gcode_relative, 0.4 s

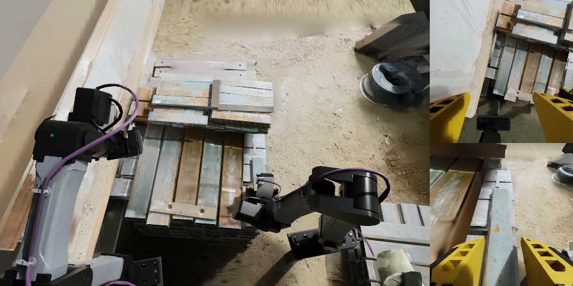R 209 -162 -14, 79 -19 -59, -21 -98 4, 54. L 278 254 294, 45 2 -89, 1 -100 -1, 92. Camera -96 56 889, 50 -8 -86, -17 -99 0

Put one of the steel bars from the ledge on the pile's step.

T1 G91 G1 X0.1 Y-0.5 Z0.6 A0.0 B0.0 C0.0 S54.0
T2 G91 G1 X0.0 Y0.0 Z0.0 A0.0 B0.0 C0.0 S92.7
